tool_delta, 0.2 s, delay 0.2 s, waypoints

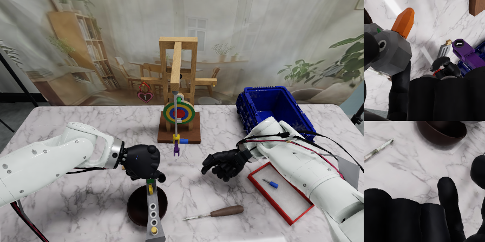R 78 605 343, -99 -8 -11, 6 -98 17, 25, tips -15 -140 197, -4 -166 189, -30 -138 94, -13 -137 83, 2 -129 80. L -101 572 302, -5 100 8, 98 3 22, 25, tips -32 148 186, -22 173 181, -29 139 86, -18 136 76, 1 131 70. Camera 708, 0 73 68, 100 0 0

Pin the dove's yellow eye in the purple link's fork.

R519499411550491464503t500500500i500501500 L538400512501504496475t500500500i500500500
